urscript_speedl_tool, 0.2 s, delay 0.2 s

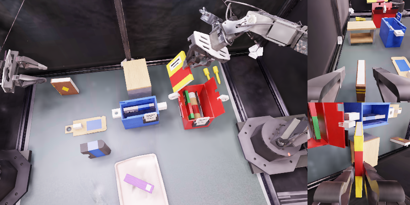R 101 505 374, -60 80 3, -80 -59 -14, 11. L -397 586 402, 93 35 14, 14 2 -99, 42. Camera 732, 0 90 44, 100 0 0

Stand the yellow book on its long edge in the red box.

speedl(in_tool([0.044, -0.036, -0.039, 0.45, -0.01, -0.06]), a=5) # right
rq_move(255) # right
speedl(in_tool([-0.129, 0.001, 0.011, -0.01, 0.01, 0.00]), a=5) # left
rq_move(53) # left
